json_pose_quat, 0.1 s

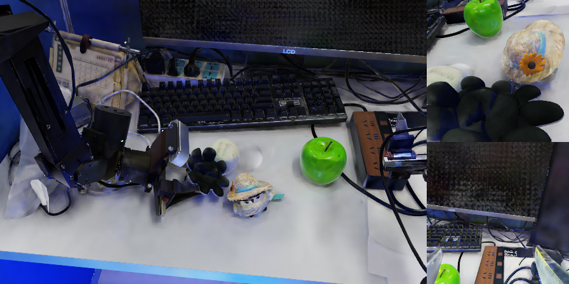R 249 -297 215, 99 7 9, 6 -99 11, 88. L 296 27 23, 22 -91 -36, -97 -16 -20, 48. Camera -223 -42 565, 75 7 -66, 9 -100 0
{"right": {"position": [0.249, -0.297, 0.215], "rotation": [0.015, 0.671, 0.058, 0.739], "gripper": 0.088}, "left": {"position": [0.296, 0.027, 0.023], "rotation": [0.299, 0.590, -0.576, 0.479], "gripper": 0.048}}

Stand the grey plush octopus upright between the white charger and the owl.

{"left": {"position": [0.295, 0.032, 0.032], "rotation": [0.295, 0.593, -0.575, 0.480], "gripper": 0.042}}
